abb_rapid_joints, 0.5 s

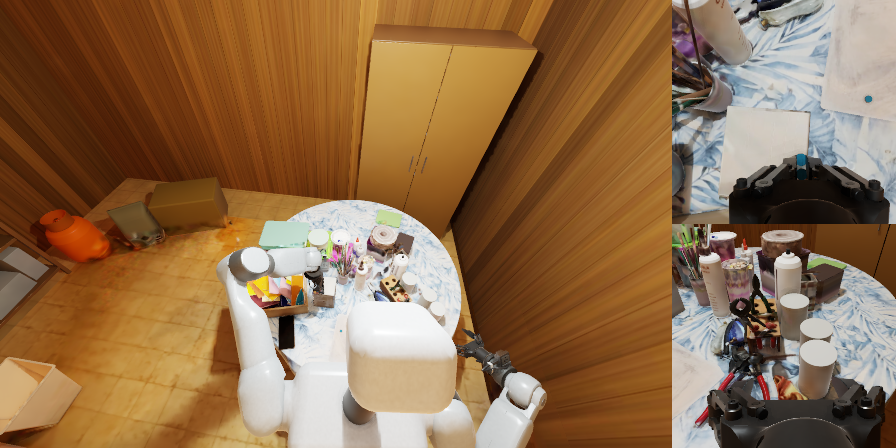R joints 83 -73 -86 117 4 -29 -79, 298 -452 208, 75 31 -59, 39 -92 2, 89. L joints -54 -70 119 -87 -70 19 36, 498 115 159, 0 -20 -98, -100 2 -1, 12. Camera -83 59 1308, 67 0 -74, 2 -100 2
T_ROB_R: MoveAbsJ [83.2,-72.9,-85.6,116.6,4.0,-29.2,-79.1], vmax, fine, tool0;
T_ROB_R: g_MoveTo 89.4;
T_ROB_L: MoveAbsJ [-54.5,-70.2,119.4,-86.6,-69.6,18.9,36.5], vmax, fine, tool0;
T_ROB_L: g_MoveTo 11.9;

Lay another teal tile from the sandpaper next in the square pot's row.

T_ROB_L: MoveAbsJ [-54.1,-69.6,118.9,-86.1,-69.4,18.7,37.4], vmax, fine, tool0;
T_ROB_L: g_MoveTo 26.9;
